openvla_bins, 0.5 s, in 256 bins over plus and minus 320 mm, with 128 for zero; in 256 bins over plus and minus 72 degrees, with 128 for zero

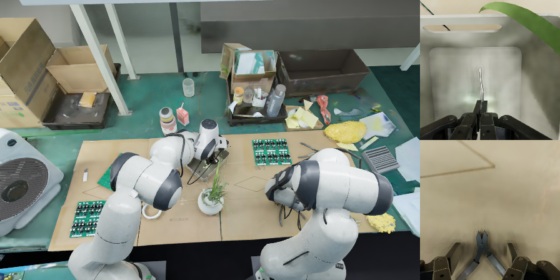R 378 317 1236, 0 56 83, 96 -24 16, 64. L -8 124 1335, 0 56 83, 74 56 -37, 3. Camera 1210, 0 -56 -83

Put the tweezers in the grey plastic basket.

128 128 128 128 128 128 59 128 128 129 128 128 128 75
